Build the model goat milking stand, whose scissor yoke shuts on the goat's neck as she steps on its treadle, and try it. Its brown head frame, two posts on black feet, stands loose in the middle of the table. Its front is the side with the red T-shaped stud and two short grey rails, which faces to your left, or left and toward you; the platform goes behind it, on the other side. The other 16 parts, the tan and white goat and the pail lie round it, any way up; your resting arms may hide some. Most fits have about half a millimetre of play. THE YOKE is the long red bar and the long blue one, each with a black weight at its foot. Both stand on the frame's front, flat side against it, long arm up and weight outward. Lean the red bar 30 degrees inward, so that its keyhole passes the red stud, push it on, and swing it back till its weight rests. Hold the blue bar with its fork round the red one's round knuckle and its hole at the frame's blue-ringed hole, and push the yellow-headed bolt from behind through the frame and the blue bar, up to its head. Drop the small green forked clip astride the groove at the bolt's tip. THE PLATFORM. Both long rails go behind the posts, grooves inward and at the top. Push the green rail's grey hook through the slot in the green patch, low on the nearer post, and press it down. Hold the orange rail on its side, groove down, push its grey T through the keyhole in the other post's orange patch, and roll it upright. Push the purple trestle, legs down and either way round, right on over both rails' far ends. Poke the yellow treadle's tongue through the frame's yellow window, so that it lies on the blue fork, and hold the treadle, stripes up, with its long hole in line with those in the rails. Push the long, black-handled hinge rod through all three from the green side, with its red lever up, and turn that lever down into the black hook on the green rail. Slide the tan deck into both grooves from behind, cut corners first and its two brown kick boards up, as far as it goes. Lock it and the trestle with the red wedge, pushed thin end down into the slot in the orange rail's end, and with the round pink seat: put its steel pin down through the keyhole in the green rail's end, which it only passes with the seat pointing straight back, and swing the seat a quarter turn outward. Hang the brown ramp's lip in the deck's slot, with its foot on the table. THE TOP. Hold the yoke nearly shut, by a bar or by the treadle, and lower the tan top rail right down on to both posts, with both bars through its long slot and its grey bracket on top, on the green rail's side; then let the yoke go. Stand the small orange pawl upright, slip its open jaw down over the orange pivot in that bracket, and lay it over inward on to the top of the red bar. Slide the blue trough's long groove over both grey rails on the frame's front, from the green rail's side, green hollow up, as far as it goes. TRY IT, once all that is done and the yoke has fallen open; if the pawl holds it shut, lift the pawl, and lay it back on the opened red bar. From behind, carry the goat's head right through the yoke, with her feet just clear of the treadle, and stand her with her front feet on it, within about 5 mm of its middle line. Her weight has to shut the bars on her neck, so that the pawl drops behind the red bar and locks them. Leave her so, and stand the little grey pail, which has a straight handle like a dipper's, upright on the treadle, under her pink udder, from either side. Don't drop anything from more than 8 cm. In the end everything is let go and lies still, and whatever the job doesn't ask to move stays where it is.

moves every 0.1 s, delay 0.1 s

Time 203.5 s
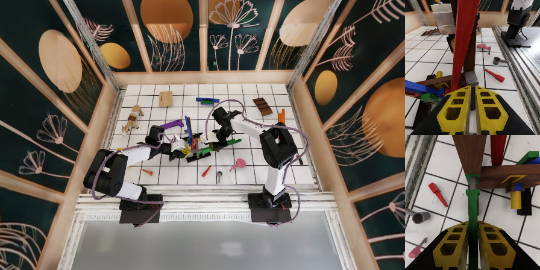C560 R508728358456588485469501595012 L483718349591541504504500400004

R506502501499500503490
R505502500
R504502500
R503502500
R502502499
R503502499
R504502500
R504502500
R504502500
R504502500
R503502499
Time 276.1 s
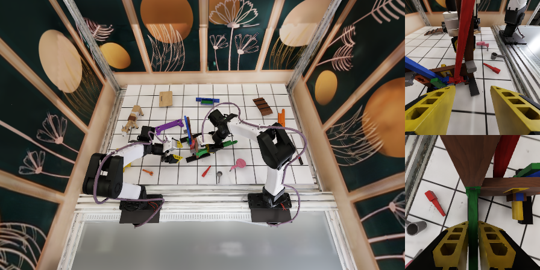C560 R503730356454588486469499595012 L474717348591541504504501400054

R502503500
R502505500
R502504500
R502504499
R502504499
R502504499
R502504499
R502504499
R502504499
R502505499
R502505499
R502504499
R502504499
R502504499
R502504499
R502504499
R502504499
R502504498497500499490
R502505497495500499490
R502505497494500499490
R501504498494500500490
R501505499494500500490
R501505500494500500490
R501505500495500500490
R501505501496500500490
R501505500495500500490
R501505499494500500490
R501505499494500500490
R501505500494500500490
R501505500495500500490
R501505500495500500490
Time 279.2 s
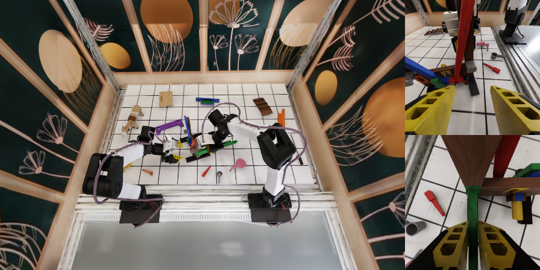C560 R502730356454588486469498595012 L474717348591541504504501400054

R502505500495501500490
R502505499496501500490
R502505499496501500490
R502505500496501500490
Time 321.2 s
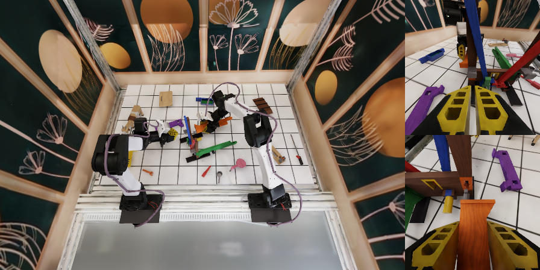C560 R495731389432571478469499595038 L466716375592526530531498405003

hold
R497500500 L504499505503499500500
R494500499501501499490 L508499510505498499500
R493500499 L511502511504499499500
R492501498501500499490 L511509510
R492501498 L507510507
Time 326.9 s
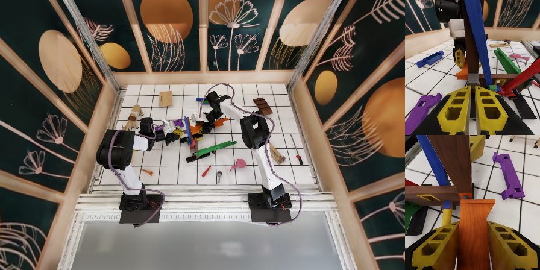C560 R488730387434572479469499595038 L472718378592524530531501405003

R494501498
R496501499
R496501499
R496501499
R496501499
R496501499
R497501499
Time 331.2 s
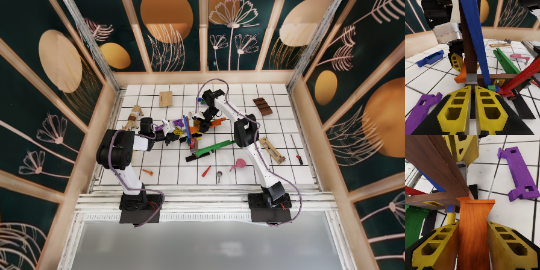C560 R486731387438570464468519593043 L472718378592525530531501405003

R507494497500499497500 L498499502
R509490502503499497500 L496499503
R509486507506500497500 L496499503
R506484518517499499500 L496499503
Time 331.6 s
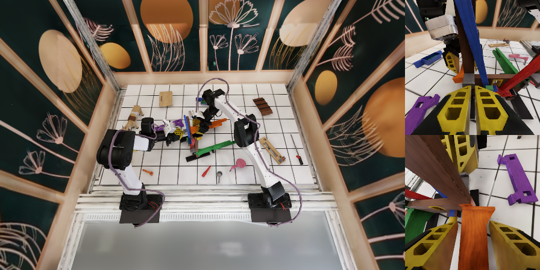C560 R485729386437568463467519592049 L473718377592525529530501405003

R503482529527500500500 L496499503
R505472537539500502500 L497499502
R505458543550501504500 L498499502
R507450544554502506494 L499499501
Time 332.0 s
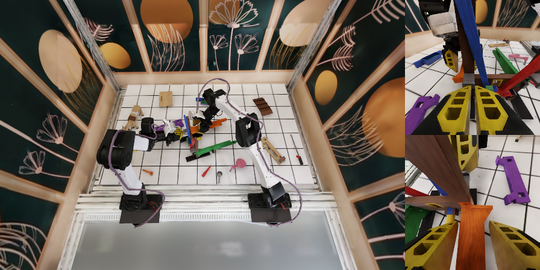C560 R486727388436571470465508593049 L473718377592525529530501405003

R508448545556504507494
R512457540553506507494
R517465536550507507500
R521470530548509506495
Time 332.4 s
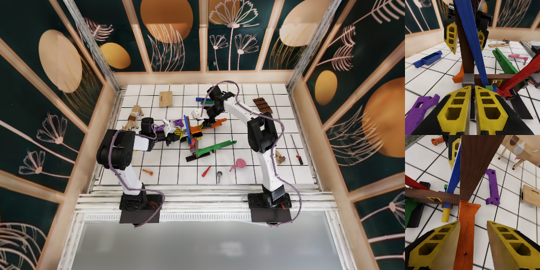C560 R489717390431572496465471589041 L473718377592525529530500405003

R524469527547510507500 L499499502
R527471523547512507495
R529471522547513508500 L499499502
R529476520547515508500 L499500501
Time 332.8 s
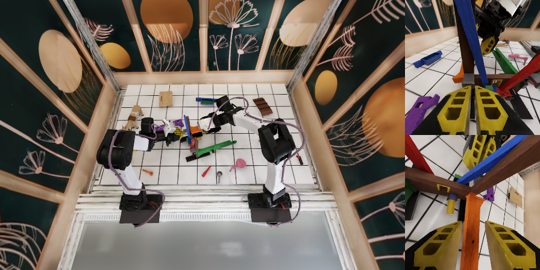C560 R496718385428567516468447578035 L473718377593524529530500405003

R528479519546517509500
R514484526542517509500
R498486533538516510500
R488489536529512507500
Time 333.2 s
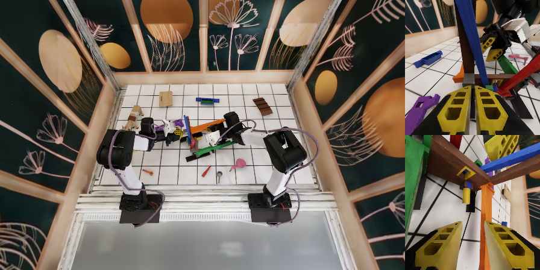C560 R503724380427558536474428564034 L473718377592524529530500405003

R485502529517509504500
R495500524511510502500
R501491524511511502500
R504490520509511501500
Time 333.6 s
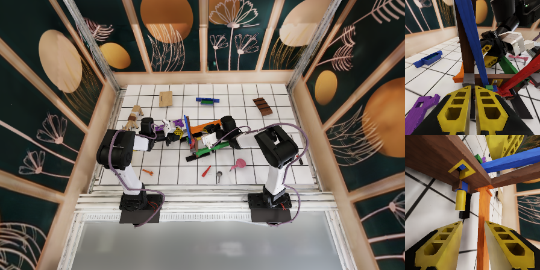C560 R498727383425551541476420556034 L473718377592524529530500405003

R505490520509511501500
R505490520508511501500
R506490520508511501500
R505490518508510501500
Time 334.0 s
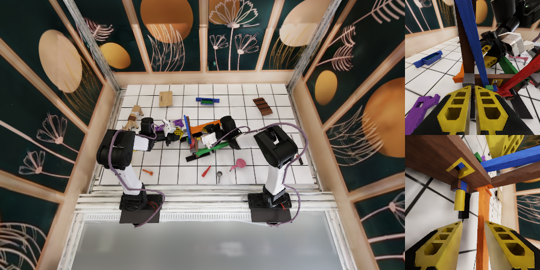C560 R498727383425551543477420555034 L473718377592524529530500405003

R505490516507508501500
R504492512506506501500
R503494508504504500500
R503497505503503500500
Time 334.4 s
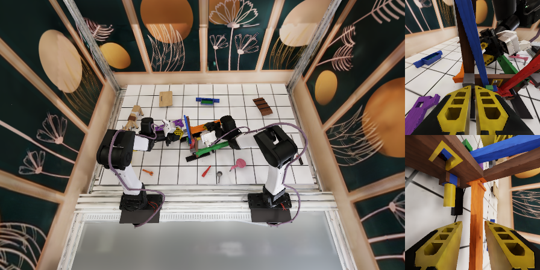C560 R498725387428548550481417552034 L473718377592524529530500405003

R502499502
hold
hold
hold
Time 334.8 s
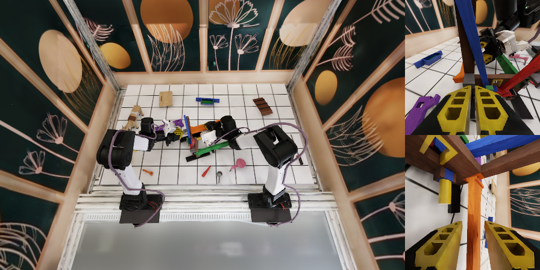C560 R499724388429547553482416551034 L473718377592524529530501405003

hold
R498501501
R497502504501501501500
R495505506500502500500
R494507507
R493505506
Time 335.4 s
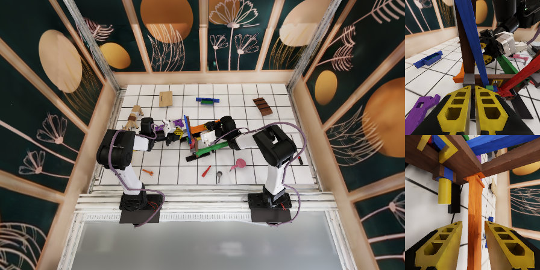C560 R499725388429547553483416551034 L473718377592524529530501405003

R493500508
R492496509
R491497509
R491498508
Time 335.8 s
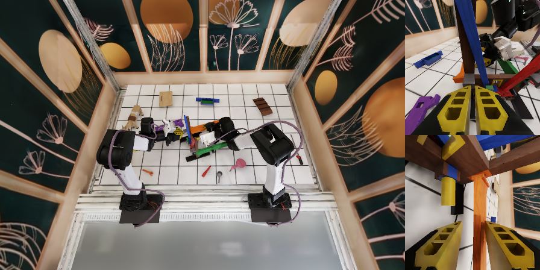C560 R498728389430548553482417552034 L473718377592524529530501405003

R491498508
R493498507
R494498506
R495498505500499501466
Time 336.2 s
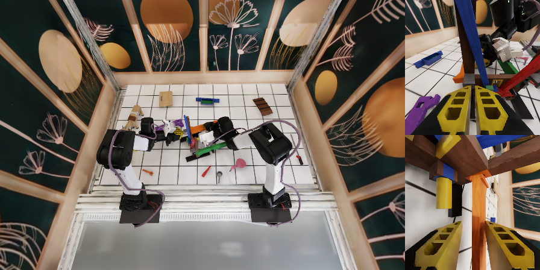C560 R497728390430548554483416552034 L473718377592524529530501405003

R495498505500499501466
R497505500497499499485
R498504501497499499489
R498505500497499499489
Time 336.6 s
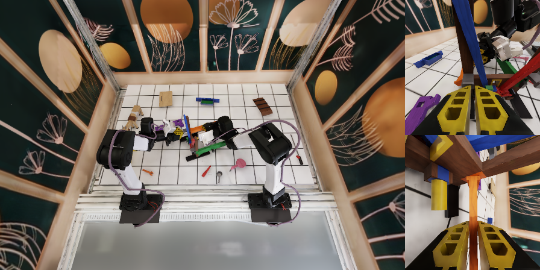C560 R496726391430545555484415550012 L473718378592524530530501405003

R499504499498500499489
R500505498
R501504498
R501504498
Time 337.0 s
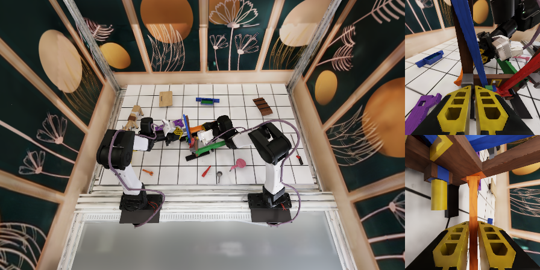C560 R496726391430546554483415550012 L473718378592525530531501405003

R501504498
R501504498
R501504498
R501504498
R501504498
R501504498
R501504498
R501504498
R501504498
R501504498
R504511493489500495490
R507519487480499490490
R507516486475499488490
R509514482471499487490
R510514480468499486490 L502500498
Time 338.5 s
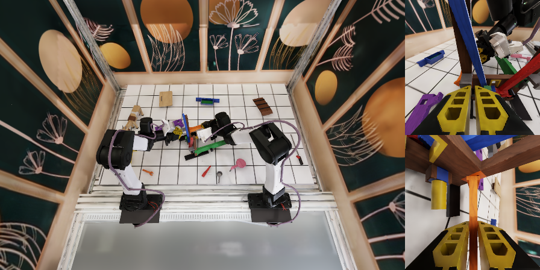C560 R495727392432554549480421558012 L472718378592525531532501405003

R511513479467499486490 L502500498
R511511478467498487490 L502499498
R511511478467496487490 L502499499
R511509479467496488490 L502500499
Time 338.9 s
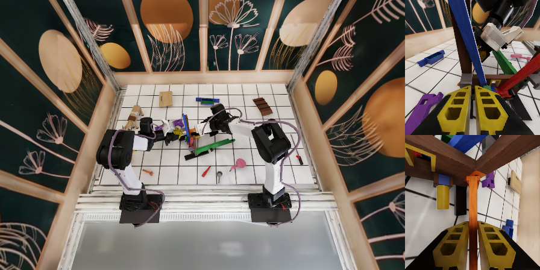C560 R495728392440573533474443578012 L472718378592525531532501405003

R511507478466496488490 L502500499
R511506478467496488490 L502500499
R512505478468496488490 L502500499
R512504478470497489490 L502500499
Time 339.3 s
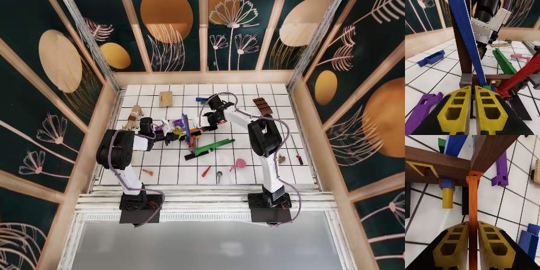C560 R495728391447584513470467590012 L472718378592525531532501405003

R512503478471497490490 L502499499
R507502487478497493490 L502499499
R503501497484497496490 L502499499
R503501497491497498490 L502500499
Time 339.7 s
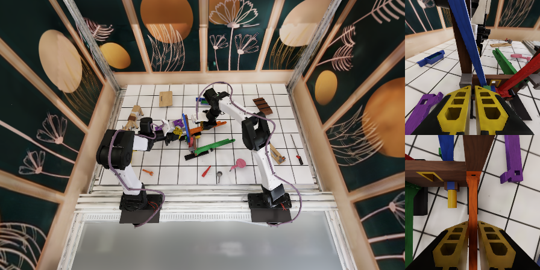C560 R495729391455589490469494595012 L472718378592525531532501405003

R503501497495497500490
R502501498499497501490
R502501498499497501490
R502501498499497501490
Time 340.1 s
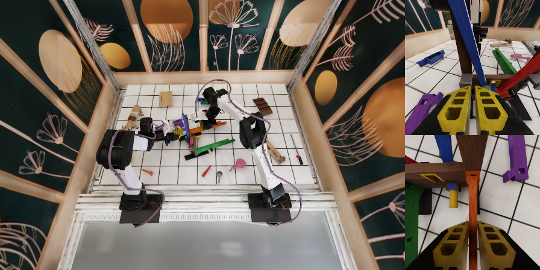C560 R496729390456589485468500595012 L472718378592525531532501405003

R502501498499497501490
R502501498499497501490
R501501498
R500501498
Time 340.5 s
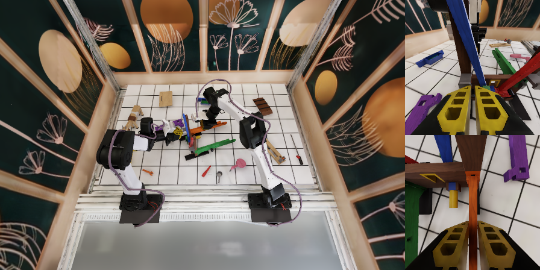C560 R496729390456588485468501595012 L472718378592525530531501405003

R500501498
R500501498
R500501497
R500501497
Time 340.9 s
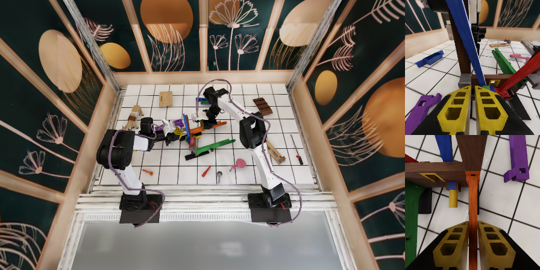C560 R496729391456588484467500594012 L473718378592525530531501405003

R500501497
R500501499
R500500500500500500490
hold
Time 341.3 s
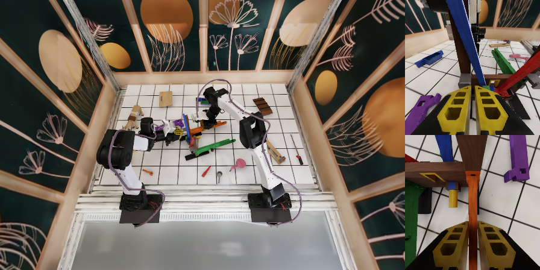C560 R496729390456588484467500594012 L473718378592525530531501405003

hold
R500501499499500500514 L499500501
R501501498499500499511 L499500501
R505496497498500499508
R506486500499501500500
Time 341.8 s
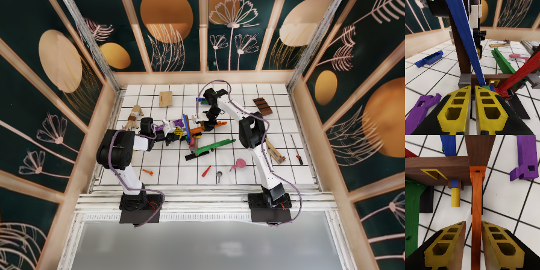C560 R497731389457588481465503594023 L473718378592524530531501405003

R508473507502502501500 L498500501
R510463513503503502500 L498500502
R507465513504504503500 L497500503
R506473512504504503500 L497500503
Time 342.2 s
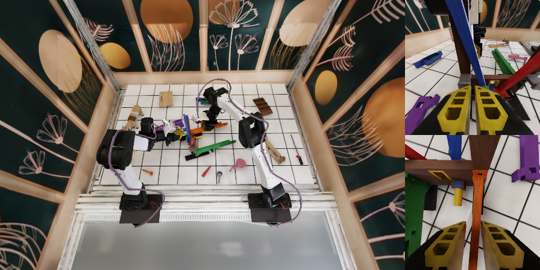C560 R497728389458589479463504593022 L473718377593524529530501405003

R506483510503504502500 L497500503
R504484511504504502500 L497500502
R504484511504505502500 L498500502
R504484512504505502500 L499500502
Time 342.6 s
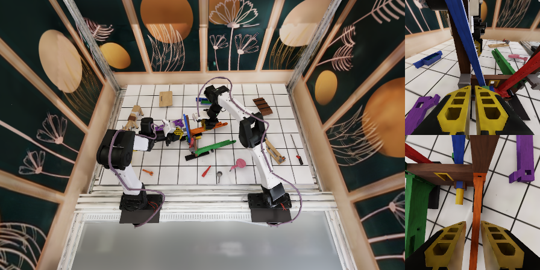C560 R498727389458588479462504593022 L473718377593524529530501405003

R503484511504505502500
R502484510504504502500
R499485507504503502500 L499500502
R497486505504501502500
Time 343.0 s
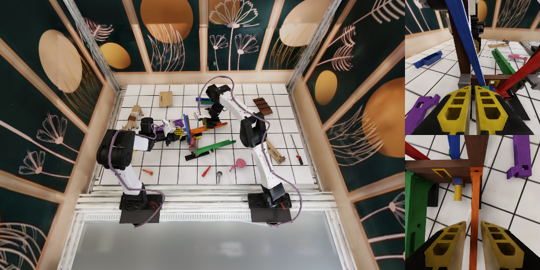C560 R500726390458588480465504594022 L473718377593524529530501405003

R497488504504501502500
R497489503504500502500
R497492503503500501500
R498498502
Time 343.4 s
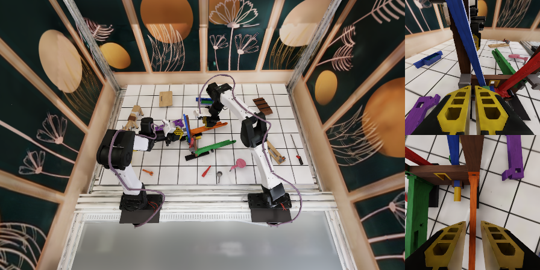C560 R500723391456588483467502594022 L473718377593524529530501405003

R498503502
R499505501
R499505501
R499505501
R499505501
R499504501
R500504501
R500504501
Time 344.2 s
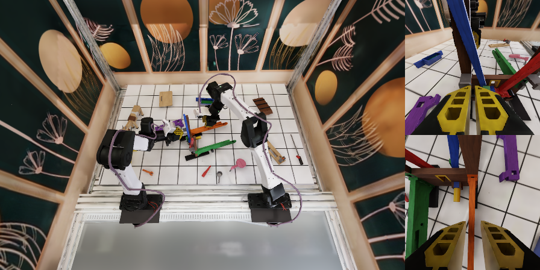C560 R499722391456588484467500594022 L473718378592524529530501405003

R500504501
R500504500
R501504500
R501504500
R501504500
R501504500
R501504500 L494502492498503500500
R501504499 L489503484496505500500
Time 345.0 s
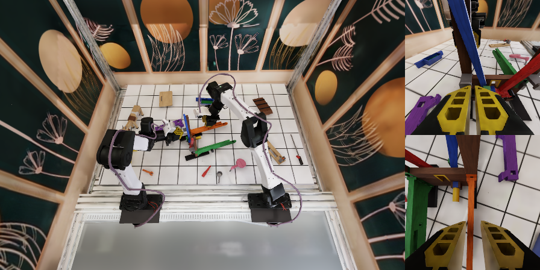C560 R499722392456588485467500594022 L473718378592525530530501405003

R500503499 L478499479497505500500
R500503499 L470492474499505499500
R500503499 L472488479501505500500
R500503499 L477491483501505501500
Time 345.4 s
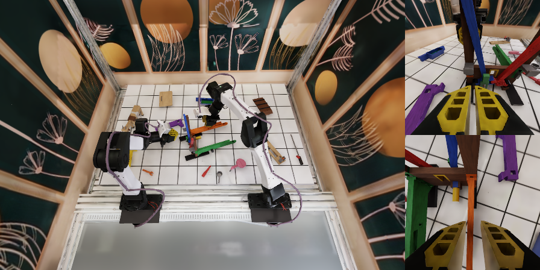C560 R499722392456588485467500594022 L464719376591527530532500405003

R500503499 L479488492498505502505
R501503499 L476482498495504503505
R501503500 L474469508491502504515
R501503499 L476462513486500505514
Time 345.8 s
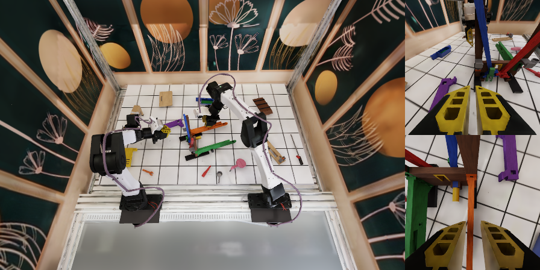C560 R499722392456588485467500594022 L455713381589532532532504405009

R500502499 L481462512481499508520
L484468511476497510514
L485479507473496514517
L484485505472495518511
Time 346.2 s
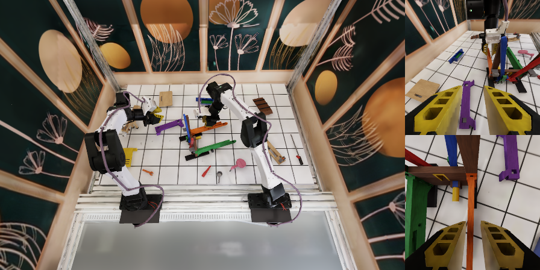C560 R499722392456588484467500594022 L448696392585541533534507406032

L479504503473495525517
L473521503475496530512
L473551500478499528511
L472572499481502525506
